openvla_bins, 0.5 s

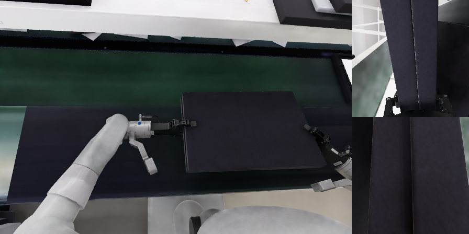R 442 56 647, -64 -66 39, 2 -52 -85, 51. L 50 39 638, 100 -3 7, -5 49 87, 51. Camera 753, 11 -34 -94

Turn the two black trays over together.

133 133 148 157 133 132 34 133 132 151 157 132 129 38
